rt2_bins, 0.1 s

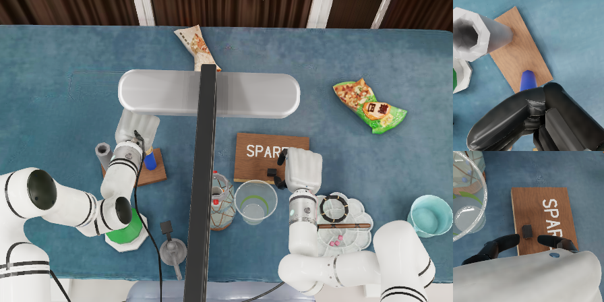R 480 -140 60, 30 46 -84, 95 -20 23, 27, tips 1 100 119, -13 124 146, -18 70 92, -34 75 80, -51 77 69. L 512 170 124, 1 -3 -100, 97 -24 1, 25, tips -2 98 117, 17 123 146, 20 69 88, 37 74 78, 53 77 69. Camera 7 -18 1209, 42 0 -91, 0 -100 0

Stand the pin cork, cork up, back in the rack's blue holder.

0 128 128 128 128 128 128 176 128 128 128 128 128 128 128 128 128 128 128 128 128 128 128 128 128 128 128 128 128 221 128 128 128 128 128 128 128 128 128 128 128 128 128 128 128
